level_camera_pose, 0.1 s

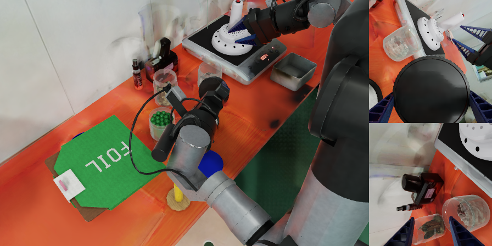R 163 576 849, -74 53 41, 58 82 -2, 45. L 81 610 615, 24 23 94, 53 -85 7, 90. Camera 772, 0 77 64, 100 0 0
R541644462426553541558582498045 L520653404524523594553415507090

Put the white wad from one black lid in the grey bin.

R534644456416551521547586479044 L514645408524512596525403506074
